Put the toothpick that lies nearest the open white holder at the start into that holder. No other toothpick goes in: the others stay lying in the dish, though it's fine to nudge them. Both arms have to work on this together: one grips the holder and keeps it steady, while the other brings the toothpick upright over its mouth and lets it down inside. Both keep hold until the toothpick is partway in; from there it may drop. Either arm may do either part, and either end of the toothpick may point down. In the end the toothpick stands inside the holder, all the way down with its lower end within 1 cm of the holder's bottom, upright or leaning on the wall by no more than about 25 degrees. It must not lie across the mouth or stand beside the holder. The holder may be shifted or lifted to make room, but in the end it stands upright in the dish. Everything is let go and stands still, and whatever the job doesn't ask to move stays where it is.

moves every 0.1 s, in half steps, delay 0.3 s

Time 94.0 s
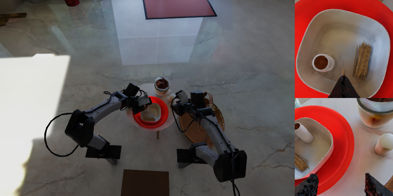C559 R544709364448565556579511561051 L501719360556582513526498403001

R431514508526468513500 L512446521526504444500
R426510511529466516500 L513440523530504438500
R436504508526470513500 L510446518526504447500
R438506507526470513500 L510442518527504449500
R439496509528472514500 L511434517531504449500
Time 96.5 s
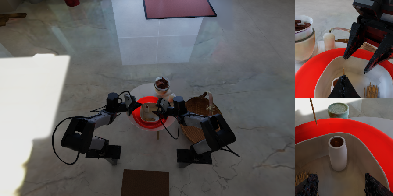C559 R515725366418542540544500590051 L497710365592525529530497405001

L499494503
L501496502
hold
hold
R484508509
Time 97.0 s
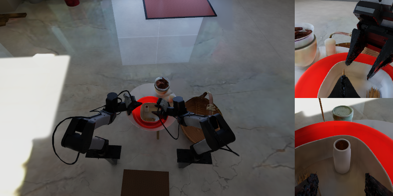C559 R514724365417540538542500591051 L497708365593522529530500405001

R467514514
R469512515
R467500527503506501500
R468484541506510503500
R462484544506510503500
R473484538506510503500
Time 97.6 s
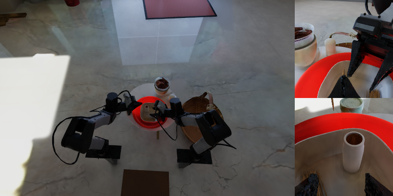C559 R510730363416543534538502592051 L497708365593522529530500405001

R478484535504510503500
R482486533504510503500
R479488532502510504500
R478488530502510504500
R480490529501510502500
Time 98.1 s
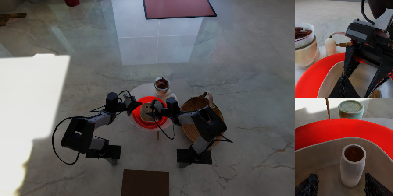C559 R505731365416543535538500592051 L497708365593522529530500405001

R480492529501510502500
R483492528501510502500
R488486527502510504500
R491482525502510504500
R494482526502508504500
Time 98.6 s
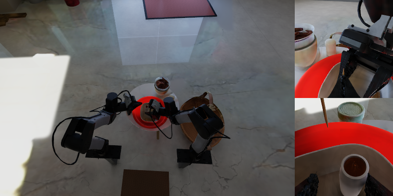C559 R502731367416542535538500592051 L497708365593522529530501405001

R493482524502508504500
R493482524502508504500
R495486521501508502500
R500494512
R500498504
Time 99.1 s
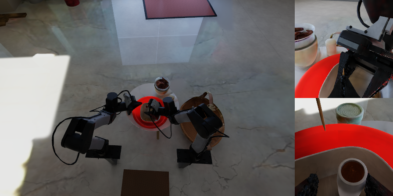C559 R501731368417542536540500592051 L497708365593522530530501405001

hold
hold
hold
R499500498500498500472 L509502504
R499500498500498500472 L518504508
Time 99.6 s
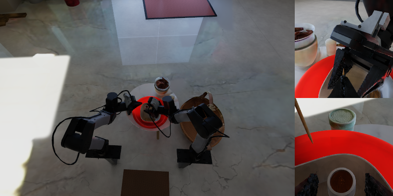C559 R501730370418541539543499590051 L497708365593522530530501405001

R499500498500498500486 L516504509
L520508512
L520508512
L523506512
L517504511
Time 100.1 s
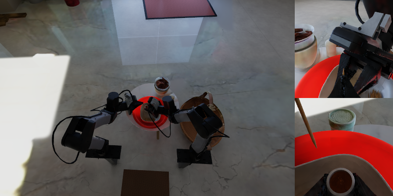C559 R501730370418541539543499590026 L499708366593523529530501405001

L514504513
L511508512
L513512511
L511510508
L508506507
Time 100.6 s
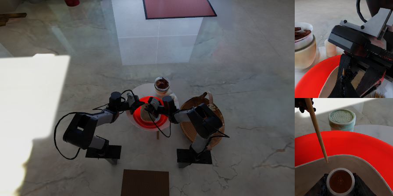C559 R501730370418541539543499590026 L502710367592524529530501405001

L505500504
L505502504
L504502503
L504504503
L503504501
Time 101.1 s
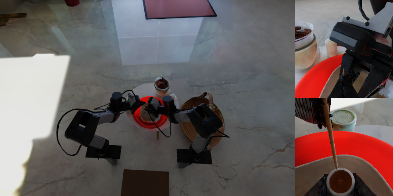C559 R501730370417541539542500591026 L503711368592524530530502405001

hold
hold
L501504497
L498506496
L498508496
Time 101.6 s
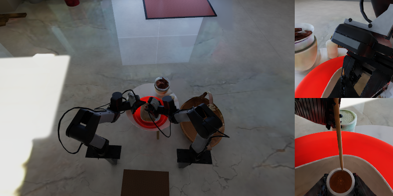C559 R501730370417541539542500591026 L503711369593522530531502405001

L498508496
L498506496
L498506496
L498506496
L499506498
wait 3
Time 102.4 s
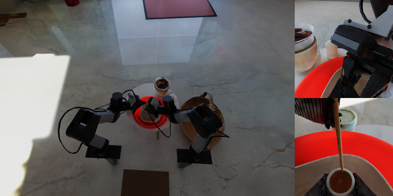C559 R501730370417541538542500591026 L503711368593522530531502405001

L500508500
L500514500496500502500
L500516500495500503500
L501514502
L501516502496500502500
L501518502495500503500
L501514502496500502500
L500512500496500502500
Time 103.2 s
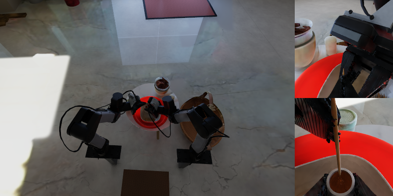C559 R501730370417541538542500591026 L503714368592524529531499405001

L500516500495500503500
L500516500
L500518500494500501500
L500518500494500501500
L500516500495500503500
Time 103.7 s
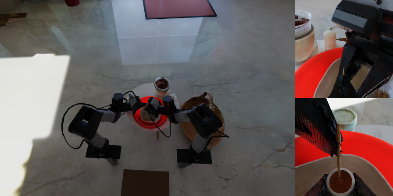C559 R501730370417541538542500591026 L503716368592526529531497405001

L501514502
L501508502
L502506499
L502498499
L502496499
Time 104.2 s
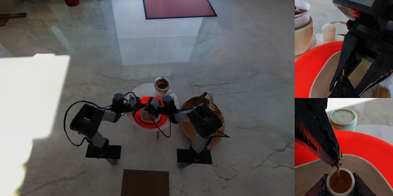C559 R501730370417541538542500591026 L503721368591529528531493405001

L503496501
L503496501
L503496501
L501496502
hold
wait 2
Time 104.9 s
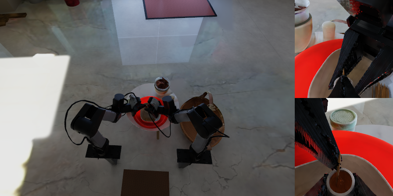C559 R501730370417541538542500591026 L503721368591530528531492405001

hold
L500498500499500498514
L500498500499500498514
L500498500498502501510
hold
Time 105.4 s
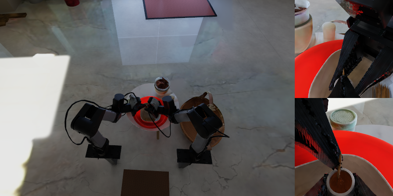C559 R501730370417541538542500591026 L503721368591529528531493405002

hold
hold
hold
hold
L502496499
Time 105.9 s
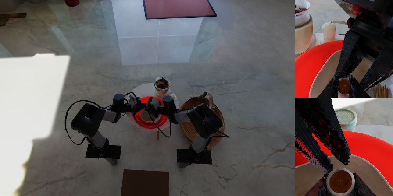C559 R501730370417541538542500591026 L503721368591529528531493405014

L503494501
L503492501
L501494502
L501494502
L500494500
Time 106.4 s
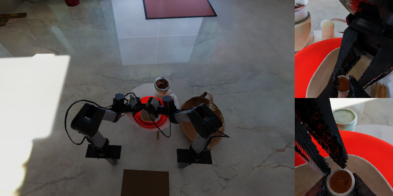C559 R501730370417541538542500591026 L503722368591531527531491405014

L500496500
L500496500
hold
hold
hold
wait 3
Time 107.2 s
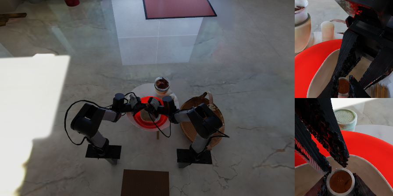C559 R501730370417541538542500591026 L503721368592530527530492405014

R500500500500500500530 L482484496
R500500500500500500530 L466470492
R500500500500500500516 L454458487
L448466481
R518482492 L450478475490502503500
R537466484 L452482474486504503500
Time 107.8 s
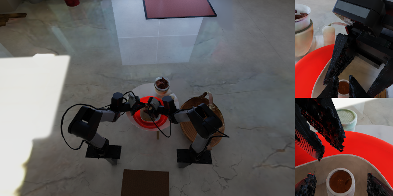C559 R501730370417541538542500591055 L501716368592528528531495405014

R550448475 L452480474486504503500
R561436469 L452476474488504502500
R550456463 L469490476488504502500
R540484460494496497500 L485506481485506502500
R530506463491496496500 L497518486485506502500
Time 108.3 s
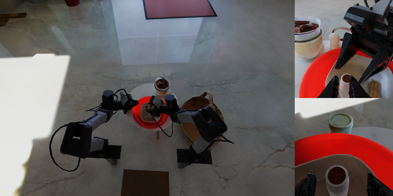C559 R504726370418541539543499590055 L491707366591527530532497405014

R527510467491496496500 L498516492487504501500
R524502473494498497500 L498514496491502500500
R522494474 L497510499491500500500
R520492475 L498510501494500501500
R520494478 L498508501
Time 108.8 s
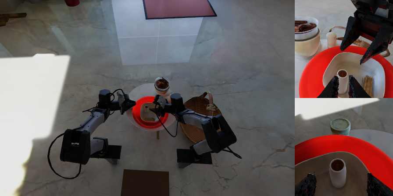C559 R511718367417540540543499590055 L488704363592528528530495405014

R516500480 L498504501
R512504480 L500502500
R510504481
R509502484
R509502484
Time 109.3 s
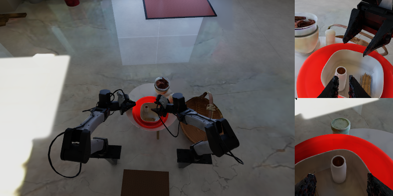C559 R513716366418541540543499590055 L487706363592529527530492405014

R509500484
R507500487
R502502492
R503504496
R501504497
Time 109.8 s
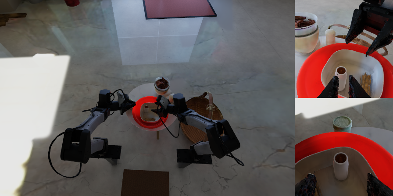C559 R513716365418541539542499591055 L487706363592529527530492405014

hold
hold
hold
hold
hold
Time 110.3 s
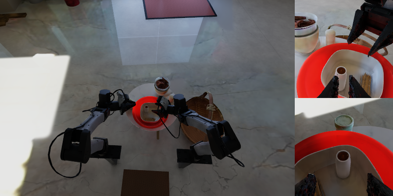C559 R514717364417541538542500591055 L487706363592529527530492405014

hold
hold
hold
hold
hold
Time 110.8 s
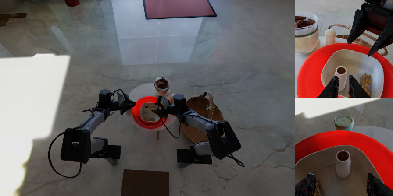C559 R514717364417541538542500591055 L487706363592529527530492405014

hold
hold
hold
hold
hold
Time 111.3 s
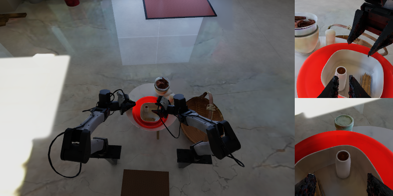C559 R514717364417541538542500591055 L487706363592529527530492405014

done
